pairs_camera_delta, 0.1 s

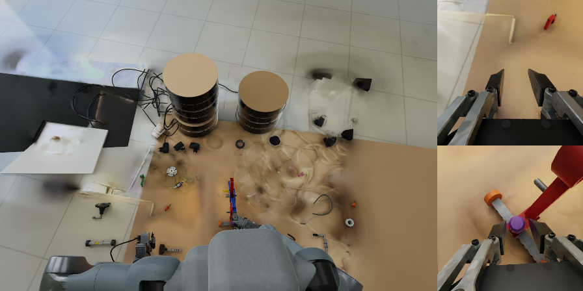R 80 437 1408, -48 7 87, 53 -77 35, 35. L -377 478 1347, -12 -24 96, 99 0 12, 35. Camera 1517, 0 -40 -92

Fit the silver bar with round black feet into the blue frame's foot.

R: position x=+0 y=+0 z=+0 grip=+1 | L: position x=-30 y=+3 z=-2 rotation rx=+1.4 ry=-3.8 rz=-8.3 grip=+1
